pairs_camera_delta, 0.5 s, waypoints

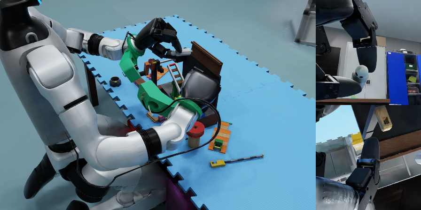R 83 -35 821, 8 12 99, 28 -96 9, 50, tips 3 55 128, 0 115 121, -42 46 51. L 57 -146 857, 88 46 11, -32 41 85, 17, tips -4 -77 126, -5 -101 122, -46 -48 60. Camera 655, 0 -79 -62

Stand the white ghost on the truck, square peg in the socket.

R: position x=-8 y=+71 z=+47 rotation rx=-5.2 ry=+3.2 rz=+12.6 grip=+7 thumb thumb_x=+0 thumb_y=+0 thumb_z=+0 index index_x=+0 index_y=+0 index_z=+0 middle middle_x=+0 middle_y=+0 middle_z=+0 | L: position x=+39 y=+10 z=+26 rotation rx=-20.7 ry=-22.2 rz=+5.3 grip=-17 thumb thumb_x=+0 thumb_y=+0 thumb_z=+0 index index_x=+0 index_y=+0 index_z=+0
